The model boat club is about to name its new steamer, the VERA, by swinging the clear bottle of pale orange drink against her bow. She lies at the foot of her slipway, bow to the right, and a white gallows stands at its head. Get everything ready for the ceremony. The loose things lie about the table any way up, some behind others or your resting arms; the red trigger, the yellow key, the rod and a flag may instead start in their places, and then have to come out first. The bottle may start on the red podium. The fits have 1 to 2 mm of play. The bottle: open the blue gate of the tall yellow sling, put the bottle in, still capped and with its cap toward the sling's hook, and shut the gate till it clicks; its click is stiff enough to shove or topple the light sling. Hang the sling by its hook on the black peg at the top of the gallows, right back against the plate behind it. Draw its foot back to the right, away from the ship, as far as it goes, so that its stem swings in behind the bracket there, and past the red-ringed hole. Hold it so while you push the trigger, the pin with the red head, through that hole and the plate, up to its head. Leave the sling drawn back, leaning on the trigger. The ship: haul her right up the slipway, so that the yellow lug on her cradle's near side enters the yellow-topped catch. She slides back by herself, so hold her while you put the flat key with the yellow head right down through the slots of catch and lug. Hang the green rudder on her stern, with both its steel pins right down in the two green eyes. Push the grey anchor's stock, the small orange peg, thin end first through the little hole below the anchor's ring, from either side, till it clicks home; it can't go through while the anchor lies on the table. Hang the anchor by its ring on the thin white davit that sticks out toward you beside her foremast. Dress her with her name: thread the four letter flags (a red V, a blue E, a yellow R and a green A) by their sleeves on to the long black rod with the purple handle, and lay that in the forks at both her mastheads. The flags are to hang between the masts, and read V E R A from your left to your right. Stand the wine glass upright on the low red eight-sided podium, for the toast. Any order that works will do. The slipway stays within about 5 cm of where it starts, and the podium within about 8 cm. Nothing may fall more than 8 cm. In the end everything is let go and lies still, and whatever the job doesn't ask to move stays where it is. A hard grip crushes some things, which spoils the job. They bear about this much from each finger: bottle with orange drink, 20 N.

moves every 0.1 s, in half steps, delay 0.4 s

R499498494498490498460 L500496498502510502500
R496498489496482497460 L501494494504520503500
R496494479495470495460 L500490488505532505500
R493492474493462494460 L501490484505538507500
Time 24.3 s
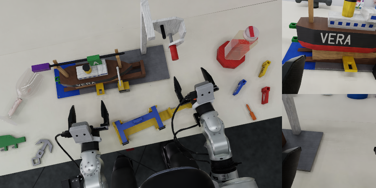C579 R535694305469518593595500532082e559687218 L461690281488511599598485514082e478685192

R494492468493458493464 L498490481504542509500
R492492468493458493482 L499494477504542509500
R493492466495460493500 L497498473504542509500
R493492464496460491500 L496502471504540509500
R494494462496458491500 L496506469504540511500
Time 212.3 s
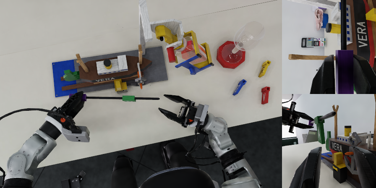C579 R512681279412468534535503594034e569684224 L461676283558527577506593463017e435646207

R473498492503484507500 L501508496
R473496492504484509500 L501508496
R473496492504484509500 L501506496
R477498493504484509500 L501506496
R477496491505484507500 L500504498
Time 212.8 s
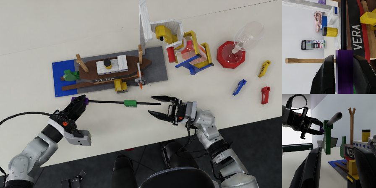C579 R505682278410460519520502598034e563686231 L462677281559526576505593464017e435645206

R477494493505484507500
R481496494503490505500
R487496495501494504500
R491494494
R491492494
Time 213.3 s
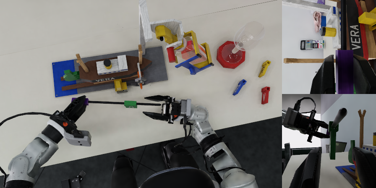C579 R501682277411455509510500600034e558686235 L462678281559527576505593464017e435645206

R491492496
R491492496
R493494496
R496496497
hold
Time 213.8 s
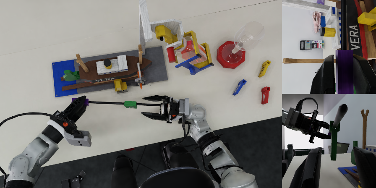C579 R500682277411454507508500600034e557686236 L462678281559527576504593463017e435645206

hold
hold
hold
hold
hold
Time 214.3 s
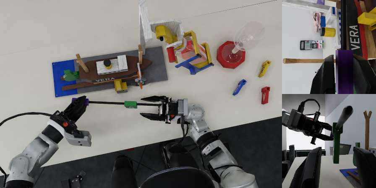C579 R499681277412453505506499600034e556686237 L462678281559527576504593463017e435645206

hold
R489496502
R479492502498500500500
R465486501494500499500
R455484499494498501500
R459484500496498501500
R469490500
R482496498496500499500
R488498498
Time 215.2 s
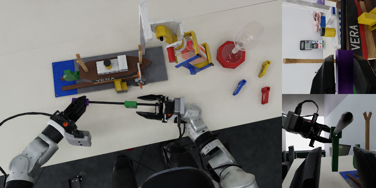C579 R496679277412453507507501600034e555686237 L462678281559527576504593463017e435645206

R494498499
R496500497
R496500497500500498466
R498500498500500498466
R498502498500500500480
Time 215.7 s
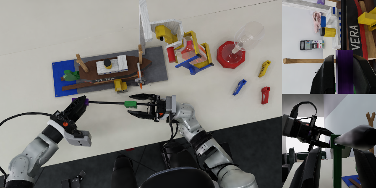C579 R491677278412453507506504600034e553686238 L462678281559527576505593463017e435645206

R500502500500500500489
R500502500500500500489
R500502500500500500489
hold
hold
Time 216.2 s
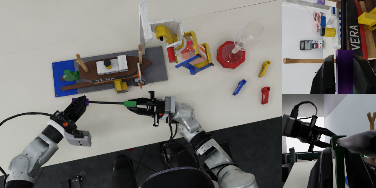C579 R490677277412453507506504600012e553687238 L462678281559527576505593463017e435645206

R508500502
R516498501
R529498500
R537496497
R539494498
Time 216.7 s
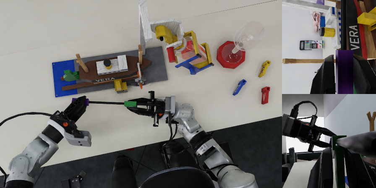C579 R491677277412453507506504600012e553687237 L462678281559527576504593463017e435645206

R540496496 L500500502500500498486
R540496496 L500500502500498498486
R541496498 L498498502500498500486
R541496498 L498498502
R541496498
